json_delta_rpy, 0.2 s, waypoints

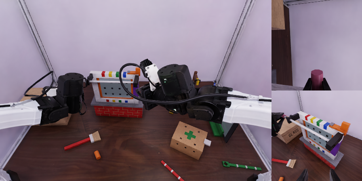R 270 -32 314, 75 55 -36, 59 -80 1, 34. L 373 258 273, 93 32 -16, 17 -1 99, 16. Camera -158 -20 663, 77 2 -64, 2 -100 -1

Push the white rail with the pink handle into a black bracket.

{"right": {"position": {"x": 0.1, "y": -0.2, "z": 0.1}, "rotation": {"roll": 0.1, "pitch": -0.1, "yaw": -0.1}}, "left": {"position": {"x": -0.2, "y": 3.2, "z": -0.5}, "rotation": {"roll": 0.0, "pitch": 0.1, "yaw": -0.8}, "grip": 0.13}}
